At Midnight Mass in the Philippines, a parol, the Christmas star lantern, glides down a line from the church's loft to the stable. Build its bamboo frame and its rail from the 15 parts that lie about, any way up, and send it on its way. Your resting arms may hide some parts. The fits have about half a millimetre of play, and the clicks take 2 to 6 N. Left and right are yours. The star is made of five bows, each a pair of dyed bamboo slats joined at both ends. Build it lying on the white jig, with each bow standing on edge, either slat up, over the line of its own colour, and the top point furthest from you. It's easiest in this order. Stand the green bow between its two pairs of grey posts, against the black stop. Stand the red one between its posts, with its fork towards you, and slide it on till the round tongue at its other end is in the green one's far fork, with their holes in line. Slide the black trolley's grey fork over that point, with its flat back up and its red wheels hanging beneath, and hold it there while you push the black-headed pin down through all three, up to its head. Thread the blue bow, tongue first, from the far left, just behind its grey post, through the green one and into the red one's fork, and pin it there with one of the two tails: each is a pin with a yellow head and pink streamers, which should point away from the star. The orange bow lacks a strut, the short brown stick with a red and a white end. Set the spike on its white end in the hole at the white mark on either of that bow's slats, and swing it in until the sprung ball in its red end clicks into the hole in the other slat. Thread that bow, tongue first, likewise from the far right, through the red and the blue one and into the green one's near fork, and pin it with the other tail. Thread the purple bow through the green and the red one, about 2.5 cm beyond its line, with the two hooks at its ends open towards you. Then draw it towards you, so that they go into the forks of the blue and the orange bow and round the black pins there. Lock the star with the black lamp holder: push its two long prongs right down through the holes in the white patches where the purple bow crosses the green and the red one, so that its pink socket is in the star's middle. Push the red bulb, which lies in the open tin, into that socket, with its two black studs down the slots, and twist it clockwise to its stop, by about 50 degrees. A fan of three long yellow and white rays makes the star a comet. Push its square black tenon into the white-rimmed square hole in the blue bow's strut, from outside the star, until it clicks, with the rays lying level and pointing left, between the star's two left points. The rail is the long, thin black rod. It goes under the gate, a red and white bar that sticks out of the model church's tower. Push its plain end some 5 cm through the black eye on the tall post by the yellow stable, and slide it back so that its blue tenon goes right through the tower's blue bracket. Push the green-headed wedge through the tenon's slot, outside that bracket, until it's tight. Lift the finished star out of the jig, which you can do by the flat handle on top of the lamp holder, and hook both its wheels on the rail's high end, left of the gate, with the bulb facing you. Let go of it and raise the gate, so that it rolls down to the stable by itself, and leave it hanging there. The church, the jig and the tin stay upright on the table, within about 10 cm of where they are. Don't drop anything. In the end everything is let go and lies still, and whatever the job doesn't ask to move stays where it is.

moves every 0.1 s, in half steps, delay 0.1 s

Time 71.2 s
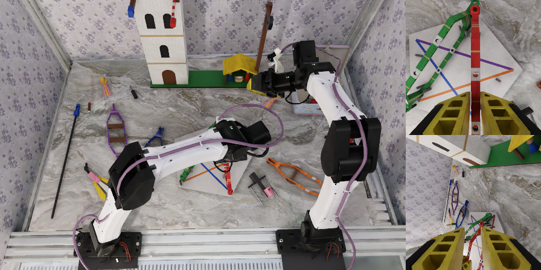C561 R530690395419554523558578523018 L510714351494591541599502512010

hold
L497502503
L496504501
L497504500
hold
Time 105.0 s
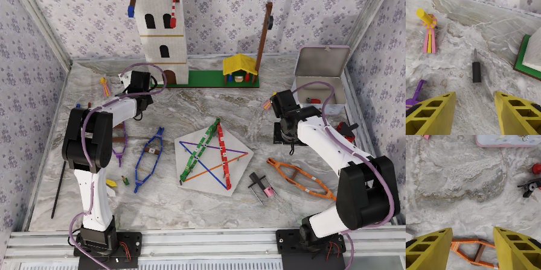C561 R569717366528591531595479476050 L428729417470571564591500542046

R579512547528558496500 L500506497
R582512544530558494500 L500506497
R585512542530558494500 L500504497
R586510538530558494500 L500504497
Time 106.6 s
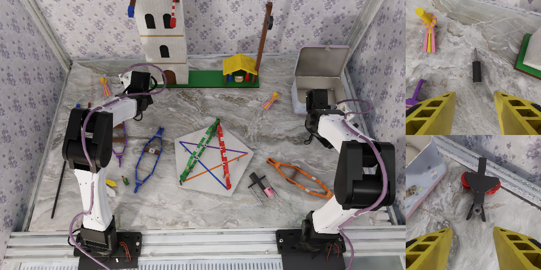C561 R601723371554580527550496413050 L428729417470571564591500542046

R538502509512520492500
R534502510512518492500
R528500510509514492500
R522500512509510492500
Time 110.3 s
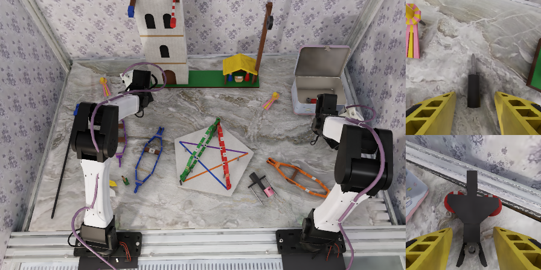C561 R613732375560576526542498409050 L425737425468571562589500545046

hold
R501498501501502499460 L501500501500500500460
R501498501501502499460 L501500501500500500460
R501498501501502499470 L500500500500500500473
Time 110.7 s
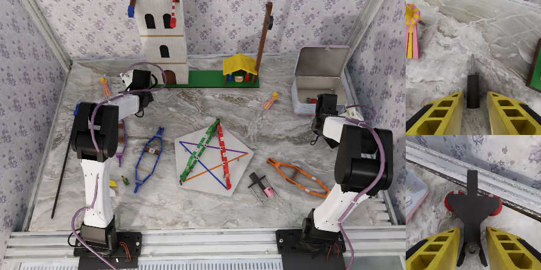C561 R613732375560576526542498409018 L426737425468571563589500545014

R501498501501502499483 L501500499500500500486
R501498501501502499483 L501500499500500500486
R501498501501502499483 L501500499500500500486
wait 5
R496468501500500500490
R493438501500498500490
R493426501
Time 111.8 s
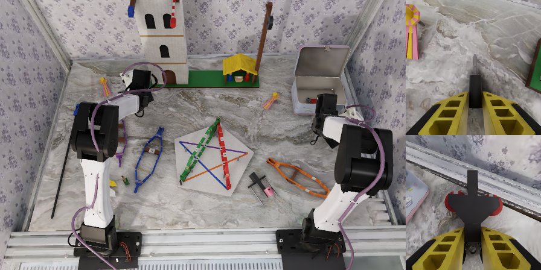C561 R613731376560576525541498409018 L426737425468571563589500545014

R463412507492484500490 L503466497499500499490
R430408510485470498490 L507434496496502496490
R411412506479460498490 L523434492492506486490
R410420493475458496490 L539436492491510476490
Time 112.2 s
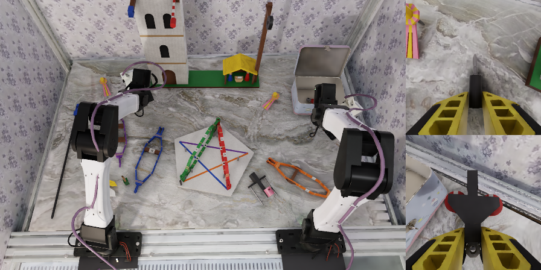C561 R605720381558576530550496414018 L426736425470574560590501544014

R431434482475464496490 L543442490491510473490
R434436476475464496490 L549446485490510468490
R433434472473464497490 L553450481487510465490
R435434473476464498490 L552450480489508467490
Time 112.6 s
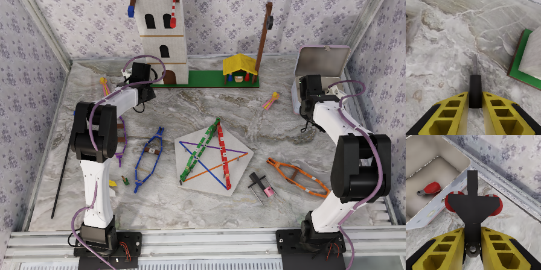C561 R594714381554578532564487424018 L432735423483581556591492540014

R429434481482464498490 L550446478489508467490
R423442487483464499490 L553442475489508464490
R418448491484464501490 L554440473487508465490
R418460508489466502490 L554436473487506465490
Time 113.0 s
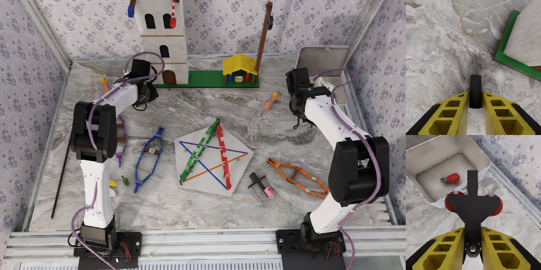C561 R582706383550579537575483436018 L439734420497587549591482538014

R423478519493472504490 L554432470487506465490
R424494529494474503490 L554432467487506465490
R444506519491480502490 L544438471491504473490
R440510520493480504490 L542436469490504471490
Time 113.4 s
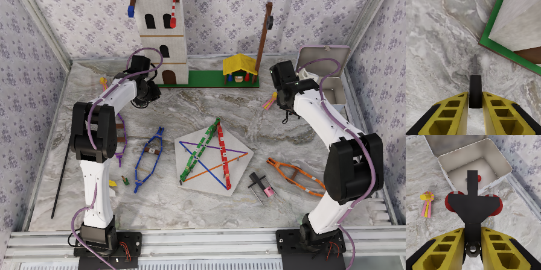C561 R571704388545579542582484445018 L445732417510590541589473538014

R434504526497480506490 L547432468490504471490
R418502538500478506490 L552426465487504468490
R432500530500482506490 L544430471490504474490
R429502530503482506490 L545430467488504473490
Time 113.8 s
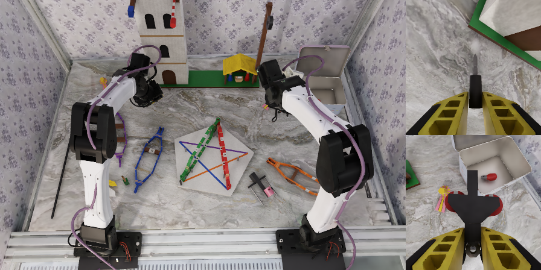C561 R561706393540580545586484451018 L449729414521591535585465539014

R428500531505484509490 L547434460487504471490
R413500539508482509490 L551434455483504470490
R426498532507484510490 L544436462488502475490
R425500531507484510490 L548436464487502474490
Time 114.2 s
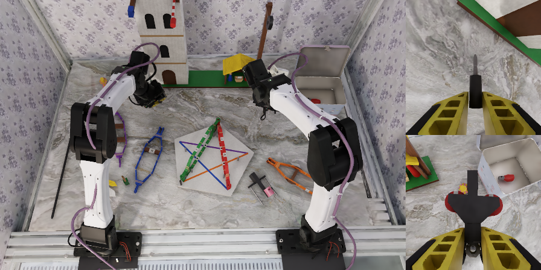C561 R551708397536579549589485458018 L454726411531591528581459542014

R421500529508484512490 L553442460486504472490
R408502536508484512490 L559442454482504468490
R421502526507486510490 L551448461487504474490
R418504523507486513490 L553456460484504474490
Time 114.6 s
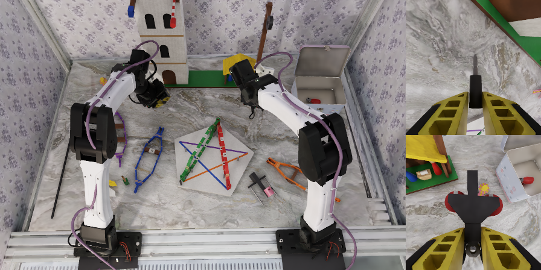C561 R540710401531579553592488464018 L459724408541589522577454545014

R418504521507486513490 L554460458481504471490
R406504524508484514490 L561464454479504468490
R418500521507486513490 L551468461481504474490
R416504515507486513490 L553474460480502475490
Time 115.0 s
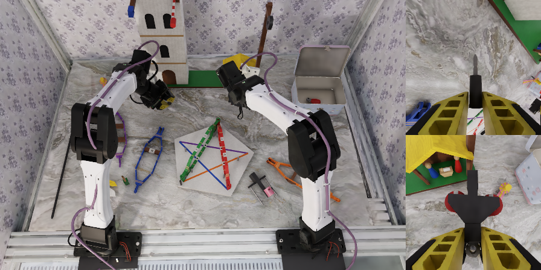C561 R530713403525579556595491470018 L464722404550585516572449547014

R415504513507488513490 L556480457476502473490
R403508516508486514490 L559486454473502471490
R419504512507488513490 L548490458476504476490
R432520506505488512490 L554496450469504472490
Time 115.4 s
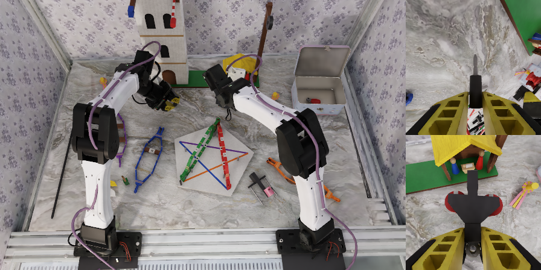C561 R518716405520578559597494476018 L470720402559580511566445550014

R445528505505492512490 L558500444463502469490
R456526505505494512490 L553500448466502472490
R466534496502494509490 L553498446463502472490
R475536488500496506490 L551498443460504471490
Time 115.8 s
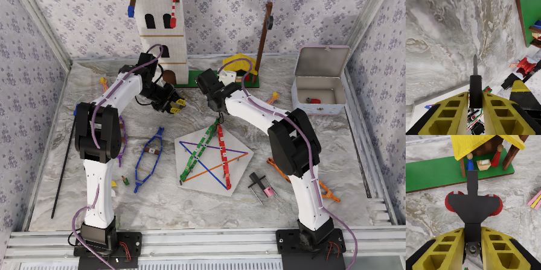C561 R513719406516577562597497478018 L476720399567574504560443556014

R481536485498496504490 L548500443459504473490
R484528488500496506490 L539498448466502477490
R486520485500498506490 L536492453468502480490
R488514484 L532486457472502482490
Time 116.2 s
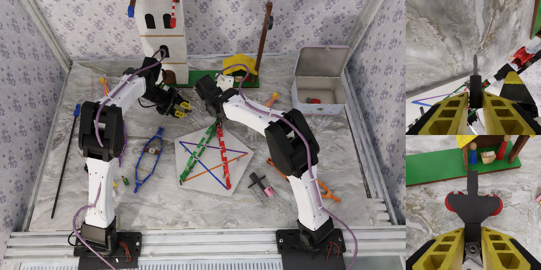C561 R512724404516577562598498478018 L480721395574567496555444562014

R485506484 L530490456472502482490
R487500482 L530494456471502483490
R487498482 L529498455468504483490
R489494483 L529502455468504483490
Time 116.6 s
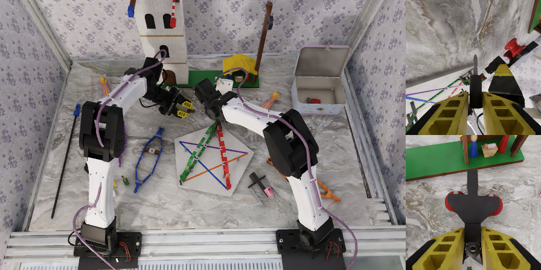C561 R511726402516578561598498478018 L483720393578562493551444565014

R489490485 L525502456471504486490
R491486490 L520494463476502489490
R493482493 L517492465481502491490
R495480494 L514494468480502494490
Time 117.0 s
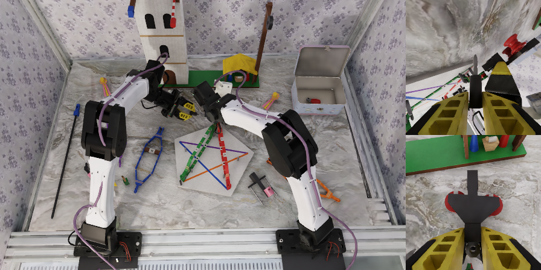C561 R511727401516578561598497478018 L484720392580560490550446568014

R495480494 L511494468483502494490
R493478495 L511494468483504494490
R493476498504498504490 L511496471485504495490
R493476501504498504490 L508496479489502497490
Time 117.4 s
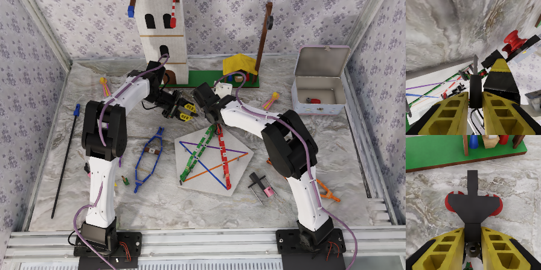C561 R511727400515578560598497479018 L486720389581557486549448570014

R496480501 L502498487493500498490
R499492501 L499500496
hold
R499506499
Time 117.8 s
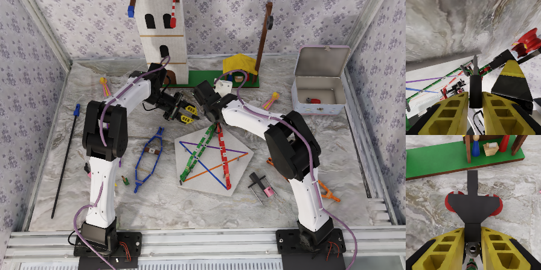C561 R510724400514577562598500479018 L486720388581556484549450571014

R499506499 L497498503
R500506500 L497498503
R500506500 L498498504
R500506500 L497498503
R501504499 L497498503
R501504499 L497498503
R501504499
hold
R500504497
R499504496497500500490
R499504493
R498504491
R499502490496500498490
R498502489
R499502487494500497490
R501502486494500497490
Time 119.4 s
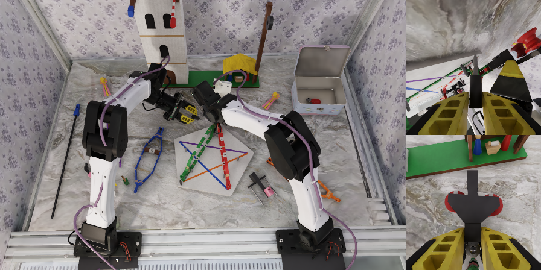C561 R509724400513577562598500480018 L486720388581556484549450572014

R502502487494500497490
R503502489494500497490
R503502489494500497490
R503502489494500497490
R505502490
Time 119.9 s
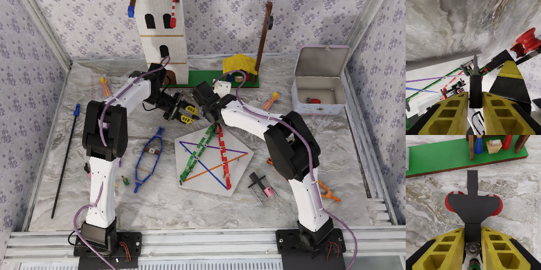C561 R509724399513578561598500480018 L486720388581556484549450572014

R503500492
R502498496
R500496497
R499494501
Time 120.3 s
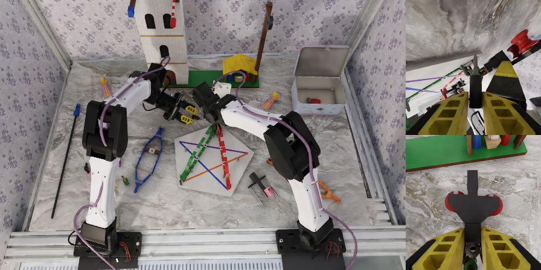C561 R510725398514579559598497480018 L486720388581556483549450572014

R497494503
R498494504
R498494504
R498494504
R498494504
R497494503
R499496501
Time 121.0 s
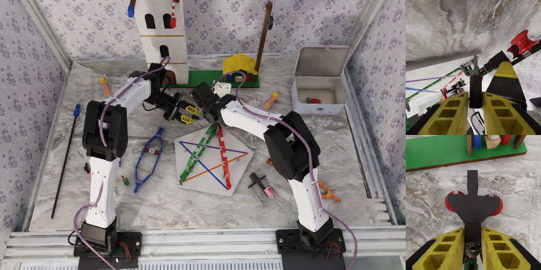C561 R509725398514579560598498480018 L486720388581556483549450572014

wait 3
R500500497501502501490
R499500496
R499500493
R499500490
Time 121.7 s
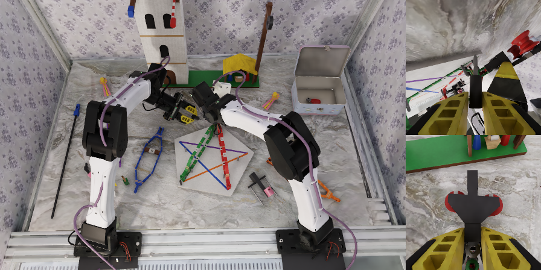C561 R509725398513579560598499479018 L486720388581556484549450571014

R500500489
R503500489
R505502490
R507504490
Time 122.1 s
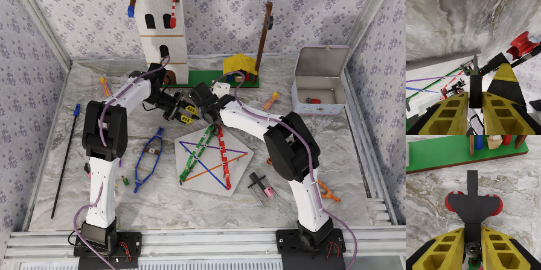C561 R508724397512579560598500479018 L486720388581556484549450571014

R509506492
R509506492
R509506492
R507506493
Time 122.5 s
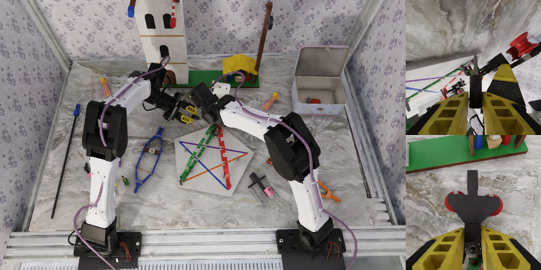C561 R508724397513579560598500479018 L486720388581556484549450571014

R504502496
R503500500
hold
R503502503
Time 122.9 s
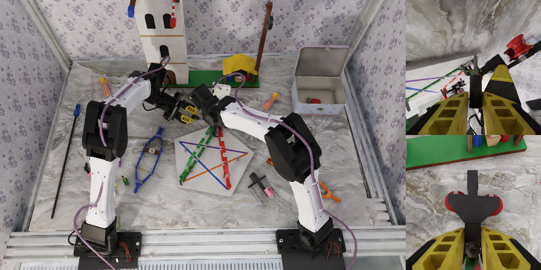C561 R509724396513579560598499480018 L486720388581556484549450571014

R503502503
R501502504
hold
hold
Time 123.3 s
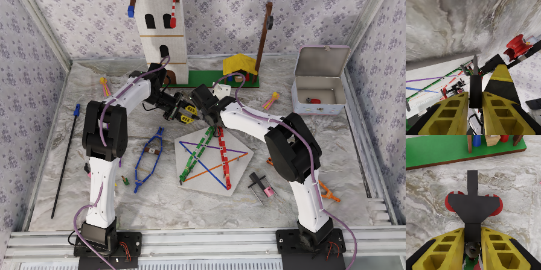C561 R509724396513579560598499479018 L486720388581556484549450571014

hold
R500500503
R499500501501500501490
R497500500
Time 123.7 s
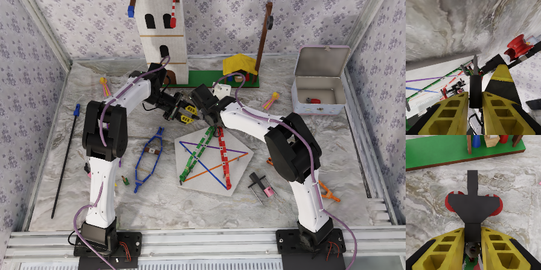C561 R509724396514579560598499479018 L486720388581556484549450571014

R496500498
R495498494
R495498488
R495498486
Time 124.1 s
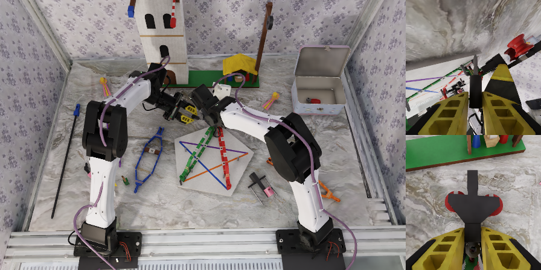C561 R509724396514578561598499479018 L486720388581556484549450571014

R494498481
R494500481
R494500481
R495500486
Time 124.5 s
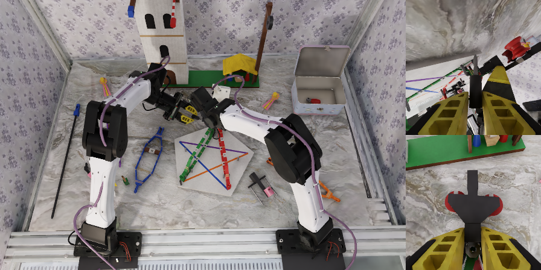C561 R508724394514578561598499479018 L486720388581556484549450571014

R496500490
R498500491
R498500491
R498500491
R498500491
R499500493
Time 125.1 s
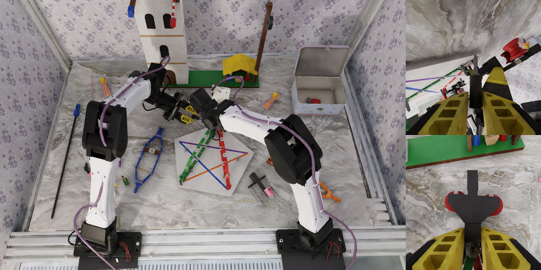C561 R508724394514578561598499479018 L486720388581556484549450571014

R497500494
R499500496
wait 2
R500500497499498501514
R500498497499498501513
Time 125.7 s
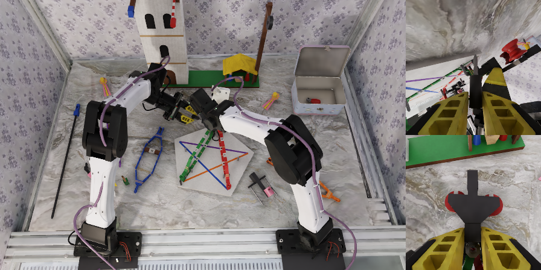C561 R508724393513578561598500479018 L486720388581556484549450571014

R498492491499498501512
R496488487
R493468466
R492448444
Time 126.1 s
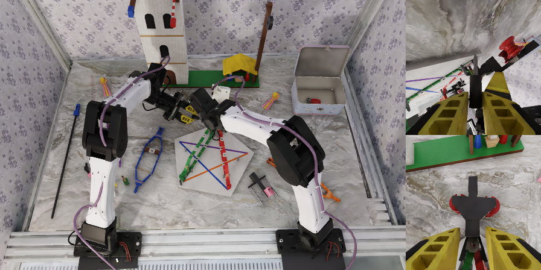C561 R507721392511577562598502480030 L486720388581556484549450571014

R498458450
R507480469496502496500
R515506489495504491500
R517520495493504490500
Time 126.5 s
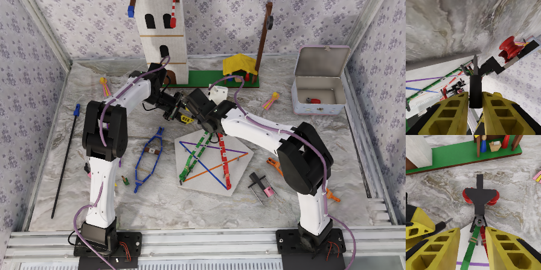C561 R504713386508577563598505482030 L486720388581556484549450571014

R516518499495504491500
R515518502496504493500
R510516502497504494500
R508514503497502494500
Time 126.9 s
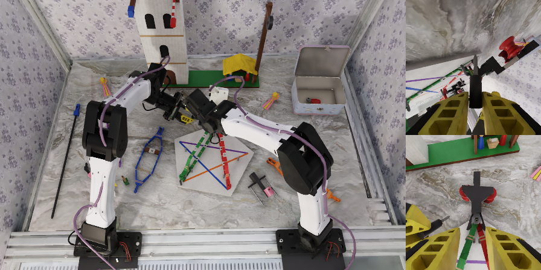C561 R505714385509578562598503481030 L486720388581556484549450571014

R507514505
R504512504
R503510506
R500506506
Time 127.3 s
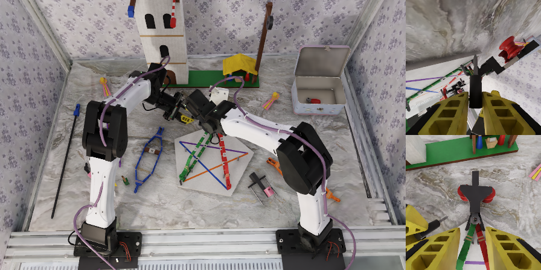C561 R505715385511578561598501481030 L486720388581556484549450571014

R500500506
R498496504
R500496503
hold
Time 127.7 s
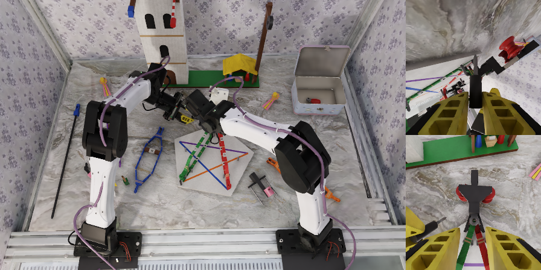C561 R506715386512578561598501480030 L486720388581556484549450571014

hold
R525486501496496498500 L494504500504500510490
R552474504490492495500 L490506501508500520490
R572462502486488494500 L484506501510500529490
R581450491483482496500 L480502499511500533490
R577440478483478499500 L479500498511500536490
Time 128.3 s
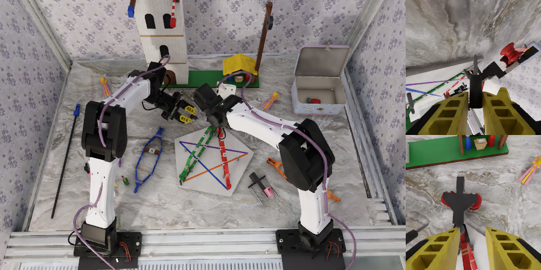C561 R516713389515581557598496479030 L484721389575564488553451570014

R574446468482474498500 L479500495510500537490
R571456459480472499500 L478500493511500539490
R571466453479470498500 L473498495511500539490
R569468451477470499500 L471494495511500539490
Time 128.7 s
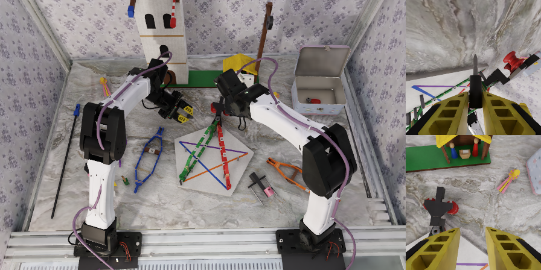C561 R530705388513584553599493486030 L481721389564576493560456566014

R567466446480468502500 L468492494510498540490
R565464443481468503500 L465492494510498540490
R562468438481468503500 L466490496511498539490
R557468432483466505500 L463484498512496540490
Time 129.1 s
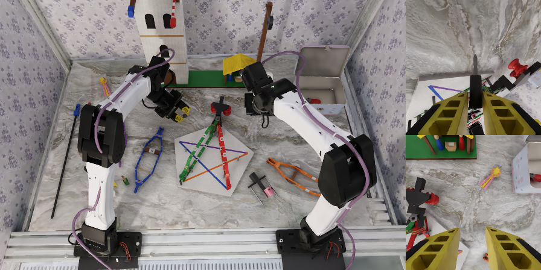C561 R543699383510588547599491495030 L476721389551586498567462564014

R553470427484464506500 L462482500512496540490
R550472424486464508500 L459480500512496540490
R546472420488464508500 L457478501512496540490
R540474417490462509500 L455474501514494542490
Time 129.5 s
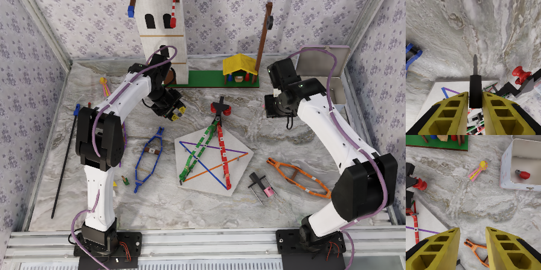C561 R555694376505590543600492504030 L472719390536593505571469563014

R535476414491462511500 L456468502515494540490
R529476411494460511500 L455464504518494540490
R524478405495460513500 L453464505518494540490
R517480403497458514500 L453466505517494539490
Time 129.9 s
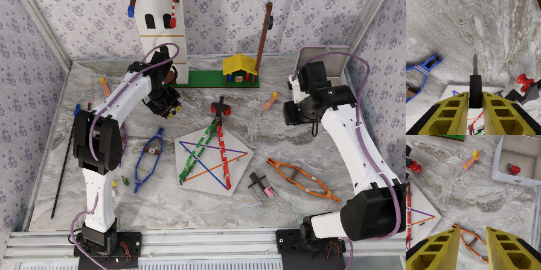C561 R565689366500591541599493515030 L466715391521597513575475562014

R502490428498466513500 L449476506519492545490
R484500453497472511500 L444482508522490550490
R473508473497478511500 L443500512525490553490
R472510482497482511500 L443516515526488555490
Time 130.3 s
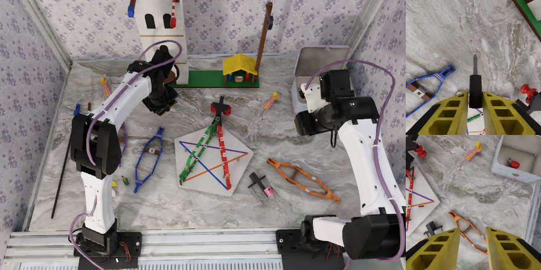C561 R569686359495591541597495524030 L460713391502598522577484562014

R477508483498486510500 L447542525530488556490
R478508485498488510500 L453552538536488554490
R482504487500492508500 L467534538532490541490
R486498491503494506500 L473526538535490535490
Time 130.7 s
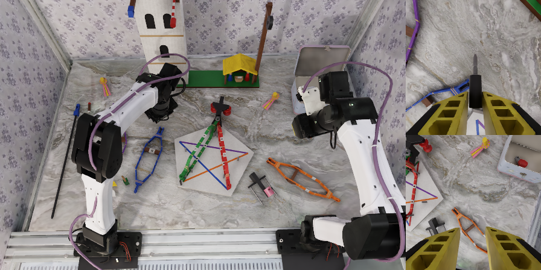C561 R567688357490592538596498528030 L454721390480594529578498563014

R492494497 L474524537535490533490
R496496498 L475534526530490532490
L481520523527492527490
L482514525527492524490
